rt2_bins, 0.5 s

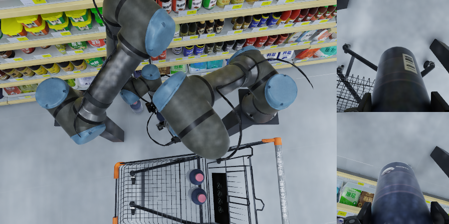R -11 -5 -767, 28 15 -95, -46 89 1, 79. L 47 24 -763, -28 -15 -95, 46 -89 0, 79. Camera -261 6 474, 23 -1 -97, -1 -100 1

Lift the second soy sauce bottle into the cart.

0 100 129 165 128 128 139 28 99 131 165 128 127 138 27
